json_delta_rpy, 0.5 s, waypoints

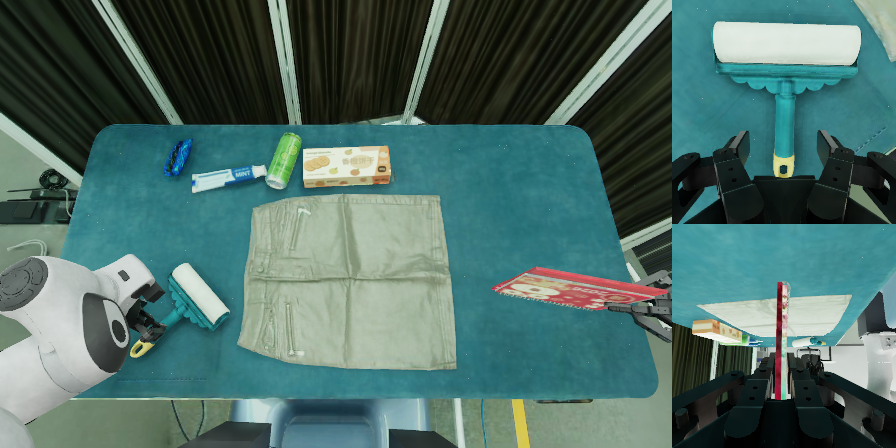R 382 -530 181, 13 89 -43, -99 15 0, 9. L 322 378 106, 0 0 -100, -66 -75 0, 60. Camera 250 -5 867, 36 1 -93, 4 -100 0

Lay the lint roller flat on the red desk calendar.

{"right": {"position": {"x": 1.7, "y": -1.0, "z": -6.0}, "rotation": {"roll": 0.4, "pitch": -0.2, "yaw": 0.7}, "grip": 0.00}, "left": {"position": {"x": 0.3, "y": 0.3, "z": -0.2}, "rotation": {"roll": -0.1, "pitch": -0.1, "yaw": 0.0}, "grip": 0.71}}
